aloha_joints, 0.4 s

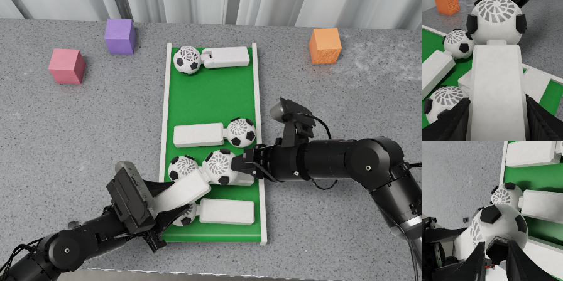R joints 22 80 -77 40 61 16, 259 -41 200, 20 73 -65, 13 -68 -72, 18. L joints -39 58 -35 -60 20 64, 211 76 147, 49 -75 -45, -84 -54 0, 44. Camera -1 0 850, 42 2 -91, 3 -100 -1
[-0.674, 1.008, -0.618, -1.050, 0.355, 1.122, 0.44, 0.379, 1.397, -1.351, 0.703, 1.072, 0.278, 0.18]

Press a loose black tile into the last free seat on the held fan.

[-0.674, 1.008, -0.618, -1.050, 0.356, 1.122, 0.00, 0.379, 1.407, -1.355, 0.703, 1.072, 0.274, 0.13]
